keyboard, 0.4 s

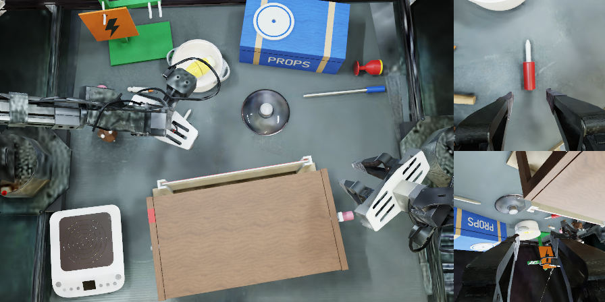R 215 745 117, -47 82 32, -70 -13 -70, 35. L -131 890 246, 13 97 23, 86 1 -52, 38. Camera 949, -1 98 21, 100 1 0

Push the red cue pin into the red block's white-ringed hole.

R> d18 f25 s14 i4 q14 l8 x1
